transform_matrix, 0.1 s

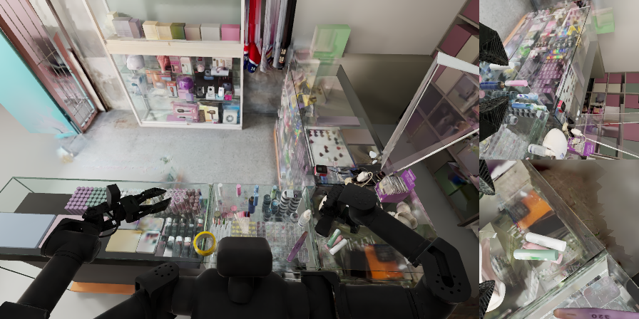R 300 -417 191, -3 -37 -93, 62 73 -31, 95. L 337 302 346, 61 -71 -34, -76 -65 0, 39. Camera -108 -3 1114, 64 3 -77, 4 -100 0
right matrix: -0.788 0.615 -0.025 0.300 0.579 0.726 -0.372 -0.417 -0.210 -0.307 -0.928 0.191; gripper: 0.095
left matrix: 0.219 -0.759 0.613 0.337 -0.262 -0.651 -0.713 0.302 0.940 -0.004 -0.342 0.346; gripper: 0.039

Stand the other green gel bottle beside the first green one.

right matrix: -0.790 0.612 -0.033 0.300 0.578 0.727 -0.369 -0.418 -0.202 -0.311 -0.929 0.138
left gripper: 0.040
